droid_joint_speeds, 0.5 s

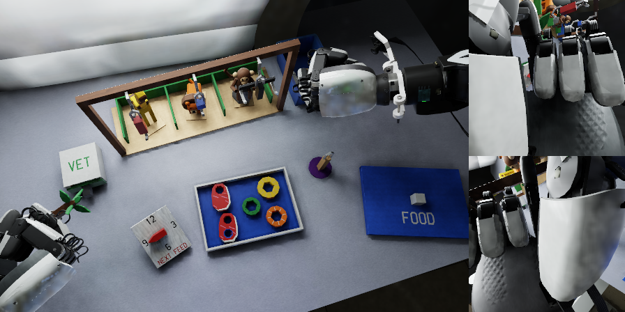R joints -41 -69 102 -71 65 -79, 572 -206 118, 73 7 -68, 10 -99 0, 47, tips 22 111 81, 25 40 90, 23 74 8, 41 72 -2, 58 70 -13. L joints 97 -46 55 9 -84 146, 388 310 150, 80 20 -57, 20 -98 -5, 12, tips 34 -90 68, 36 -56 74, 15 -76 6, 30 -74 -6, 46 -72 -18. Camera 225 27 636, 36 -7 -93, -20 -98 0

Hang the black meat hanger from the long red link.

[0.09, 0.37, -0.90, 0.18, -0.52, -0.44, 0.72, 0.002, -0.016, -0.002, 0.002, 0.013, -0.004, 0.000, 0.000, 0.000, 0.000, 0.000, 0.000, 0.000, 0.000, 0.000, 0.00, 0.00, 0.00, 0.00, 0.00, 0.00, 1.00, 0.000, 0.000, 0.000, 0.000, 0.000, 0.000, 0.000, 0.000, 0.000, 0.000, 0.000, 0.000, 0.000, 0.000, 0.000]
